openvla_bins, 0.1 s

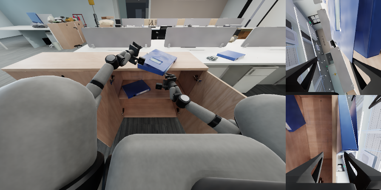R 172 -138 618, -23 -71 67, 0 -69 -73, 59. L -27 -317 609, 55 -44 70, -32 67 67, 89. Base. Camera 1219, 0 -70 -72

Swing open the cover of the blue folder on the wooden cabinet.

128 128 128 128 128 128 170 132 124 119 129 128 126 253 128 128 128
